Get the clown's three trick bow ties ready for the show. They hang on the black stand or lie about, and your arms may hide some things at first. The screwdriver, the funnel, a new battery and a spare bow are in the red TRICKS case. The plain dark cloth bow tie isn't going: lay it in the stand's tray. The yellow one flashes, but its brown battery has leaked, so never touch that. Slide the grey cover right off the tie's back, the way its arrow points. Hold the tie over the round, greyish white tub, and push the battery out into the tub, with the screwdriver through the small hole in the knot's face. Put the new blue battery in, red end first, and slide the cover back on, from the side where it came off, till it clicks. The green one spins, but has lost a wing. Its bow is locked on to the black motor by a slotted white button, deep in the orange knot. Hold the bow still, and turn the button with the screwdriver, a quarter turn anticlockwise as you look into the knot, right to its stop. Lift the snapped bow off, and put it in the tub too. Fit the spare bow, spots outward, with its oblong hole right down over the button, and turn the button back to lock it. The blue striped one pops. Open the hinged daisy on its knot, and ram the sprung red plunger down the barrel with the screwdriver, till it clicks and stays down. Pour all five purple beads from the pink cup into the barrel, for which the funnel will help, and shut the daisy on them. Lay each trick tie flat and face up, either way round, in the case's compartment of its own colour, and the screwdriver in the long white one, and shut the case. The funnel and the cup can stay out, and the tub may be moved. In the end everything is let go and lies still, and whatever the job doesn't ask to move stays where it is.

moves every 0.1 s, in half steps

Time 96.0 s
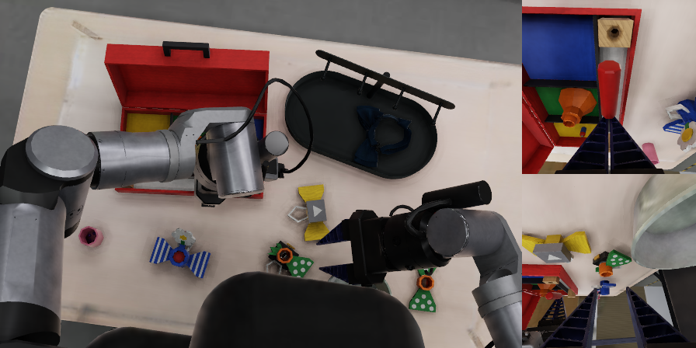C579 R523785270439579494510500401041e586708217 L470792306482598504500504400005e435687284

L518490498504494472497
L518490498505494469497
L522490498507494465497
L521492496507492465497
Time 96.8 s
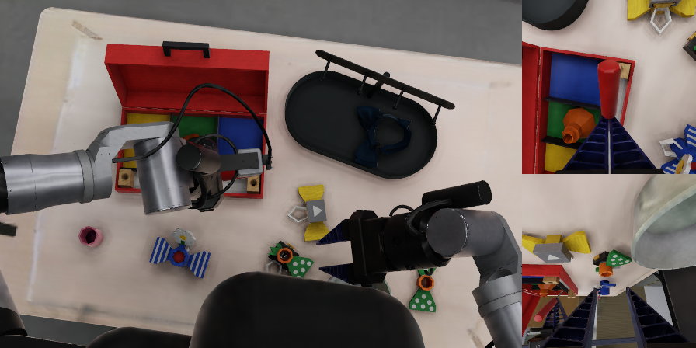C579 R523785270439579494510500401041e586708217 L478789305526596513514510401005e410686277

L519490500506492464497
L519490500507492465497
L517492497505492466497
L520490497507492465497
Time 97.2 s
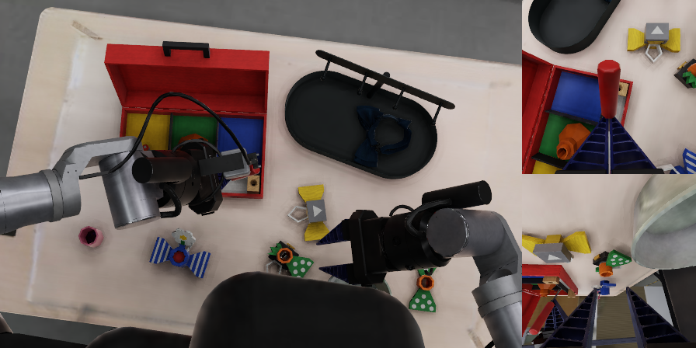C579 R523785270439579494510500401041e586708217 L484787305552583520522509403005e401688269

L516492500507492465497
L514494501505492466497
L513494502505490466497
L513494499505492466497
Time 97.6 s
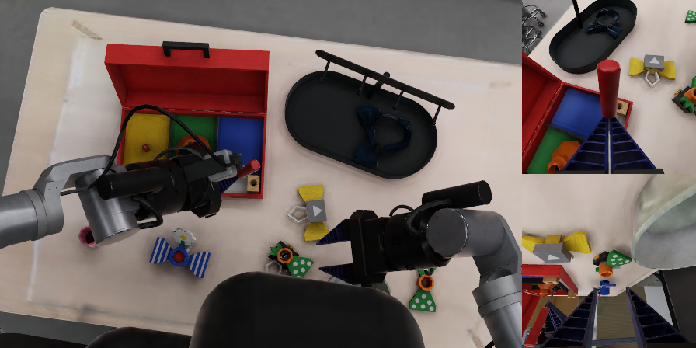C579 R523785270439579494510500401041e586708217 L488784306570566527531507405005e398690263

L514496496505492469497
L508500498504496484497
L510500496501496483497
L512496500503496477497
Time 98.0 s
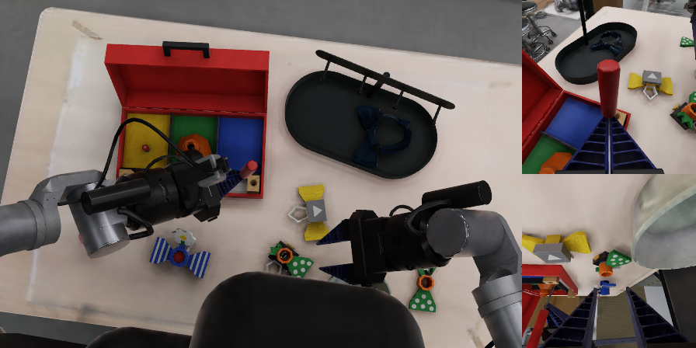C579 R523785270439579494510500401041e586708217 L490783306579552532535503407005e399692262

L511498498505496481497
L504500500504498491497
L505498497503498489497
L509494499502498485497
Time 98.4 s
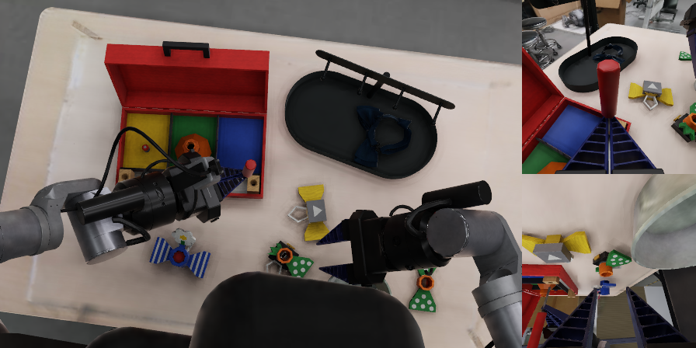C579 R523785270439579494510500401041e586708217 L492782306584542535538502407005e401695262

L511500495501496483497
L508500498502496485497
L505502497502498492497
hold
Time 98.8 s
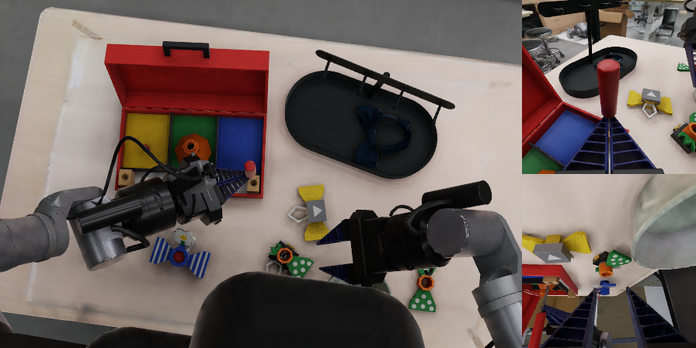C579 R523785270439579494510500401041e586708217 L493782306586535537540500408005e404698260

hold
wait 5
L502502496
L504504495497500502497
L507506496
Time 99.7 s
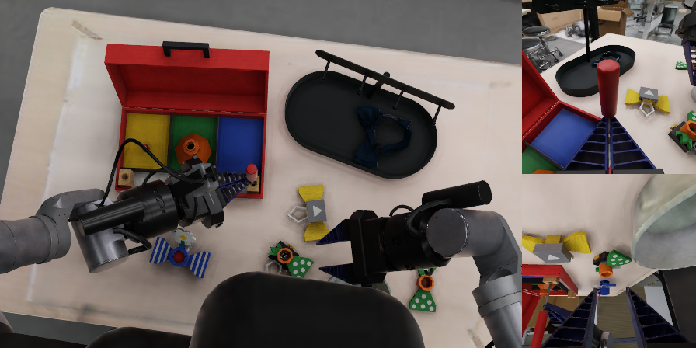C579 R523785270439579494510500401041e586708217 L494783304586536537539499408005e404699260

L508502498497500502497
L505504501
L502504503
L502508503
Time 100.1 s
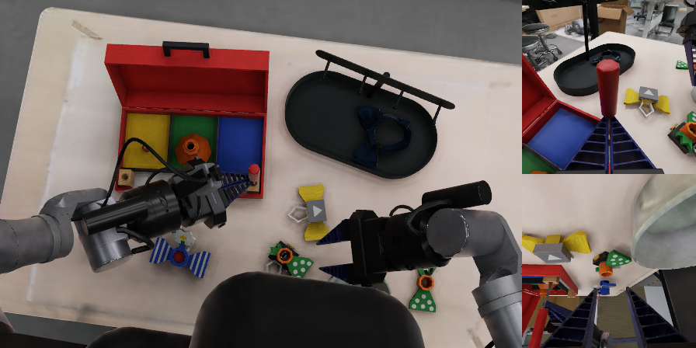C579 R523785270439579494510500401041e586708217 L495784304585537536540498408005e405699260

L500508500
L500508500
L500510500
L501510502
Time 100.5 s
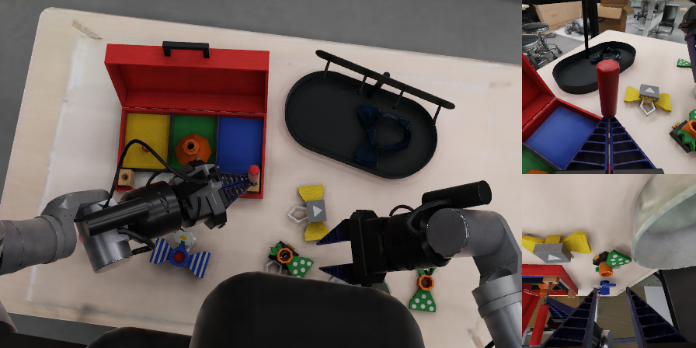C579 R523785270439579494510500401041e586708217 L495786304585537536540498408005e407700260

L501508502
L500508500
L500510500
L500510500
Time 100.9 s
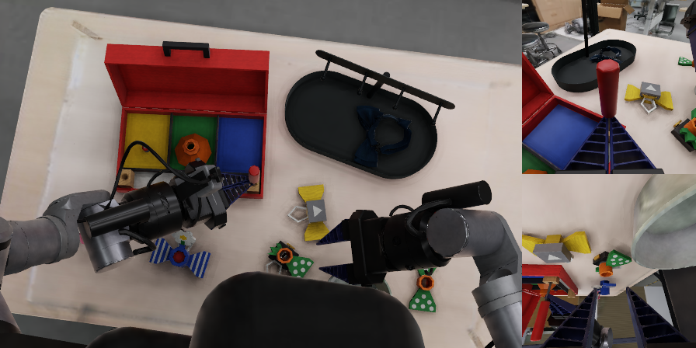C579 R523785270439579494510500401041e586708217 L495787304585537536540498408005e408701260

L500508500
L500508500
L501510502
L501510502
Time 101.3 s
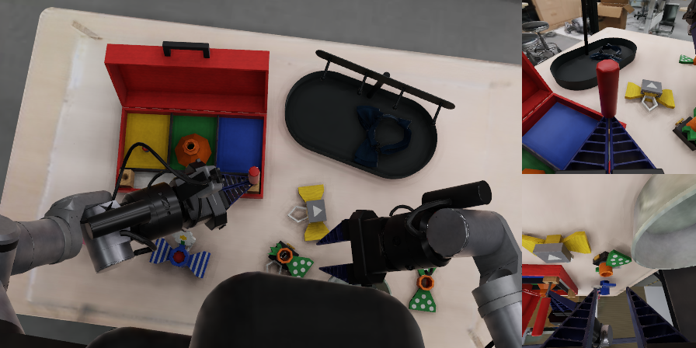C579 R523785270439579494510500401041e586708217 L495790304585537536540498408004e410702260

L500508500
L500508500
L500510500
L500512500
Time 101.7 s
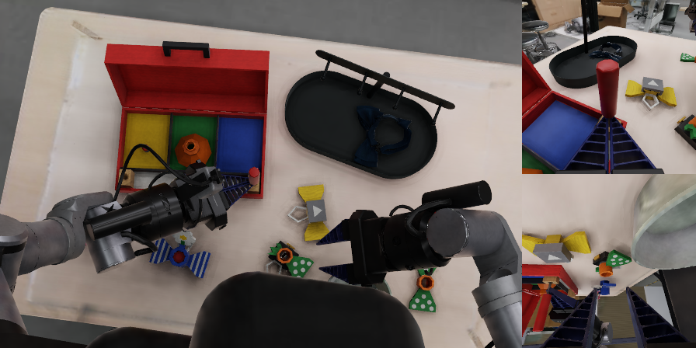C579 R523785270439579494510500401041e586708217 L495791304585537536540498408004e412704260

L500508500
hold
hold
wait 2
L500502500500500500527
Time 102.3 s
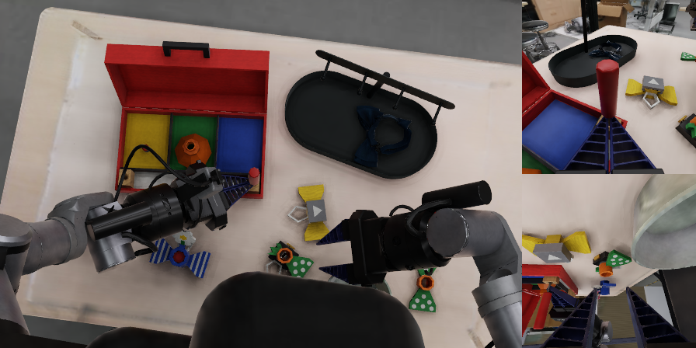C579 R523785270439579494510500401041e586708217 L495792304586537536540498408008e413704260

L500500500500500500527
L500500500500500500519
hold
hold
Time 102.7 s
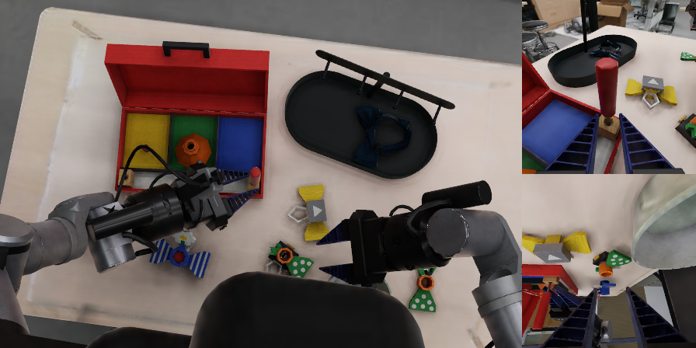C579 R523785270439579494510500401041e585709217 L495792304586537536540498408030e412703260

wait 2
R473510505501492502500 L482484494500504507507
R445520510505486504500 L466466486501506513507
R441518510505486504500 L466460490500506512500
R474510504501494502500 L492470491497508511500
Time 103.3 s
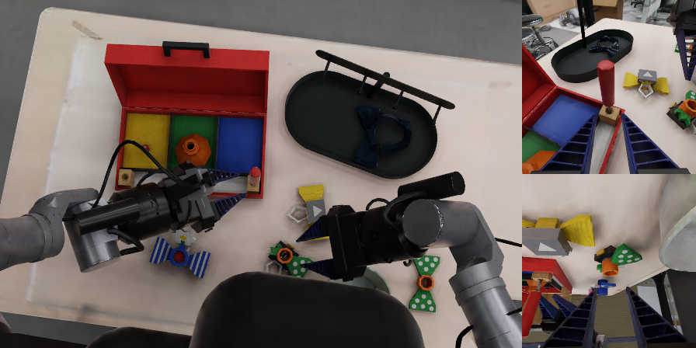C579 R514788271438578491518503402041e580711222 L489788302583545532535502406036e403696261

R495502503 L502478496499512517500
L508476502501516525500
L510474505501518528500
L513472506501518528500
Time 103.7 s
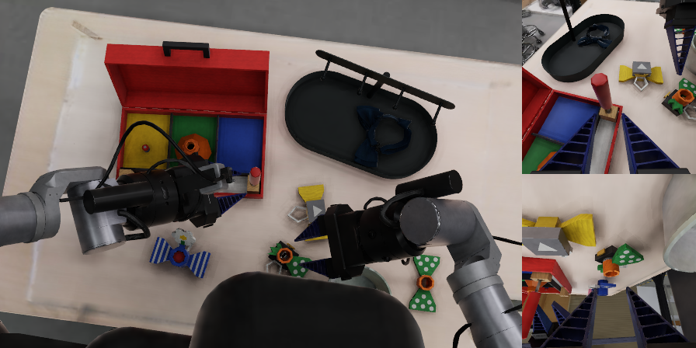C579 R513789272438578491518503402041e580711223 L490784302576560523523507403036e400688267

L509476504502518529500
L510476501500518531500
L512474504500518531500
L511476503500520531500
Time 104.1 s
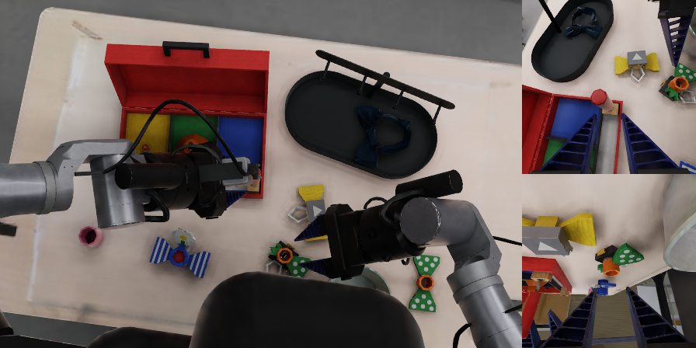C579 R513789272438578491518503402041e580711223 L490781303562577514509511401036e403680276

L510478501500520531500
L513478502502520529500
L510478501500520531500
L510478501501520532500
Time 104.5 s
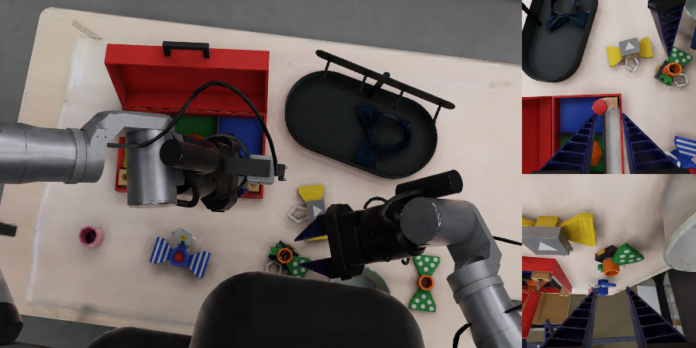C579 R513789272438578491518503402041e580711223 L492777303544589506493511401036e413671286

L509478504501520532500
L510478501500520531500
L507480507501520532500
L506488506502512518500
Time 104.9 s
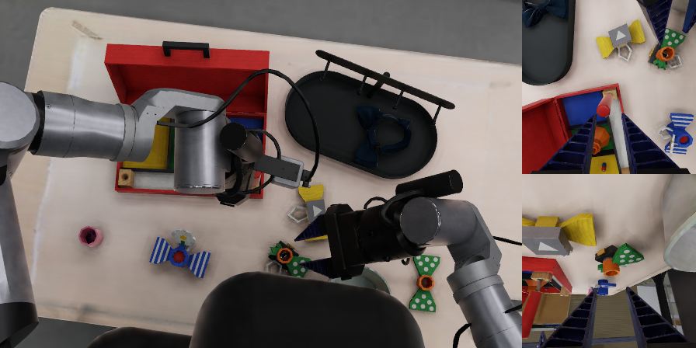C579 R513789272438578491518503402041e580711223 L493773303525597502477508403036e426665292

L506488506502508515500e530498507
L499490503501510521500e536500506
L512484500499512517500
L507490503499506510500
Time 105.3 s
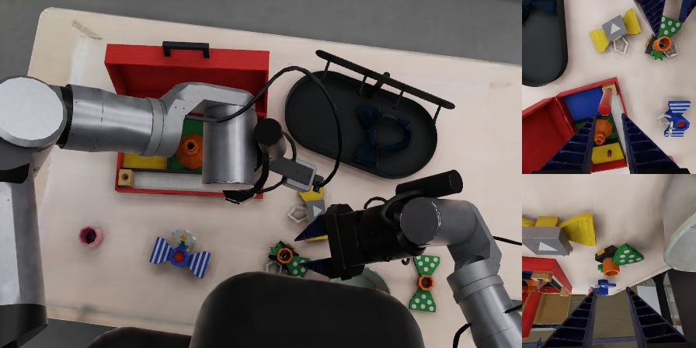C579 R513789272438578491518503402041e580711223 L493771303513599500470504405036e433665293

L505492504501504509500
L503492501501508513500
L505488501500510516500
L504490502500508516500
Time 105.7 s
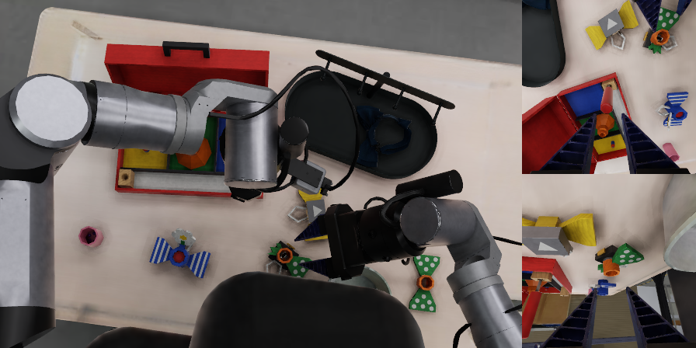C579 R513789272438578491518503402041e580711223 L494769303504600500465502406036e439664294

L502494503501504509500
hold
hold
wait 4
R495514499498500497500 L503520501498496504500
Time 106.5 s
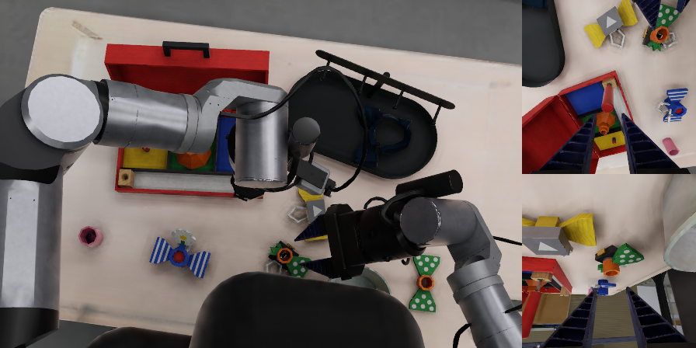C579 R514789272438578491518503402041e580711223 L494769304500600501463501407036e443664294

R489526497495502496500 L504534500496494505500
R487522498 L505532497496494505500
R490520499 L500526500
R488520500499502498500 L502524499
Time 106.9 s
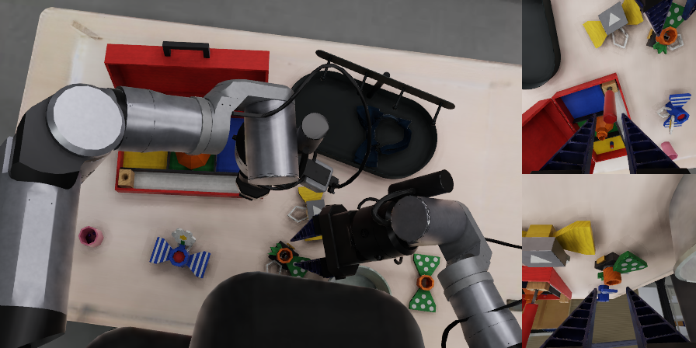C579 R512793272439578490517501401041e577712224 L495775304497600499466498406036e446668293

R488520496 L501524497
R492512498 L502516499
R493510497 L499512498e499520494
R493508500 L501512497e499520494
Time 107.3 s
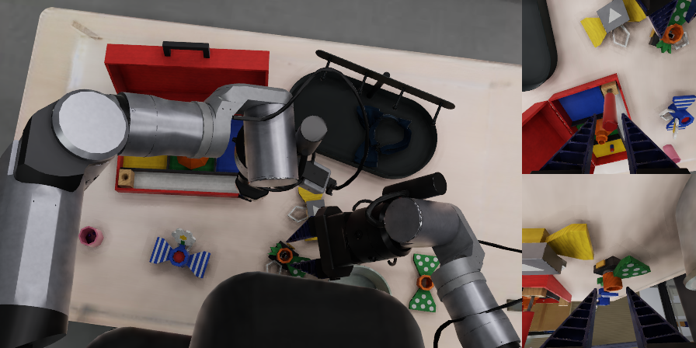C579 R510796271439579490516500401041e575712225 L494778304497600499466498406036e447671292

R492510498 L502512496
R492510498 L504512500
R493508497 L504512500
R493508497 L503512498
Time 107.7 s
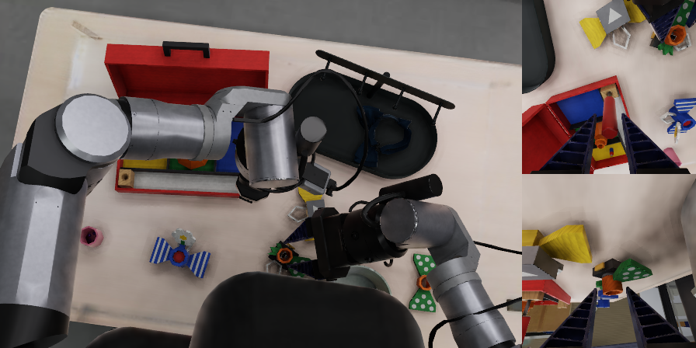C579 R509797271439579490516500401041e574713225 L495780304497600498467498406036e447672291

R495506499 L501506497
R497502499 L501504497
R498500501499500498460 L502502499498500501464
R500502500499500498460 L502502499498500501464
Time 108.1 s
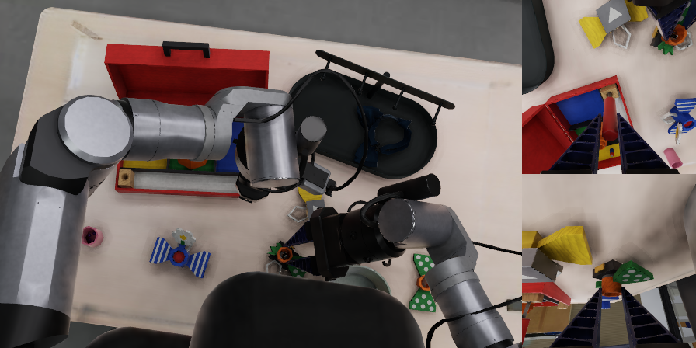C579 R509798271439579490516500401027e574713225 L495781304497600498466497406021e447673291

R499500498500500500472 L501502497500498500478
R498500497500500500474 L502500499500500500483
R497500499500500500474 L503500498499500498483
R499502498500500500474 L503500498499500498483
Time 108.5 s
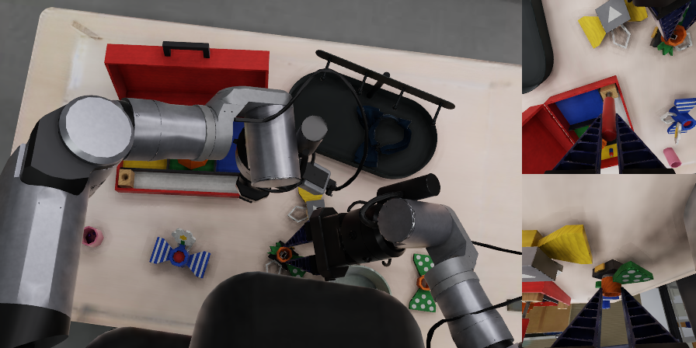C579 R508798271439579490516500401027e574713225 L495781304496600498467497406018e447673291

hold
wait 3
L502470499
L502438499
L507438496502492499490
